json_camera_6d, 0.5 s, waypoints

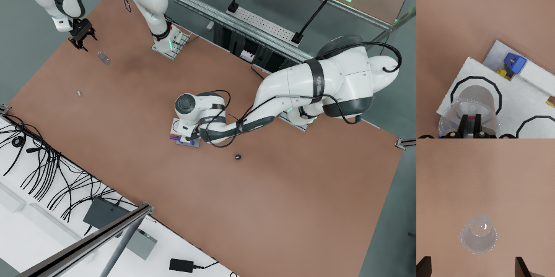R -726 -582 954, 1 19 98, -52 84 -16, 89. L -66 -70 845, 3 14 99, -93 36 -2, 11. Camera 971, -1 -19 -98
{"right": {"position": [-0.726, -0.582, 0.954], "rotation": [0.854, 0.509, -0.103, -0.520, 0.839, -0.159], "gripper": 0.089}, "left": {"position": [-0.066, -0.070, 0.845], "rotation": [0.356, 0.924, -0.143, -0.934, 0.356, -0.023], "gripper": 0.011}}

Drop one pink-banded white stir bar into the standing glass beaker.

{"right": {"position": [-0.726, -0.582, 0.954], "rotation": [0.854, 0.509, -0.104, -0.520, 0.839, -0.159], "gripper": 0.089}, "left": {"position": [-0.062, -0.064, 0.848], "rotation": [0.364, 0.917, -0.165, -0.931, 0.363, -0.037], "gripper": 0.000}}
